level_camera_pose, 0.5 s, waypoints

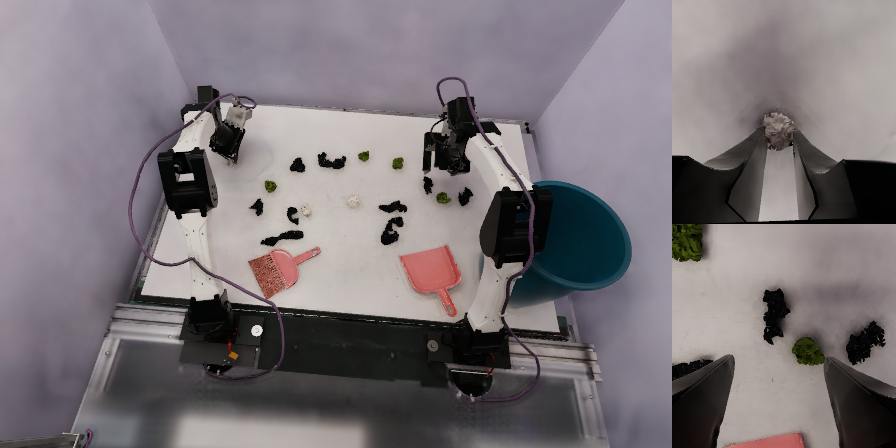R 303 841 609, 0 90 44, 100 2 -5, 70. L -317 925 714, 17 92 35, 90 0 -43, 19. Camera 947, 1 89 46, 100 -1 0
R576710402500590544600502495070 L421731428517592535590500457019

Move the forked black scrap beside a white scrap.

R574725406503592540600500492070 L421730429517592536590501457016
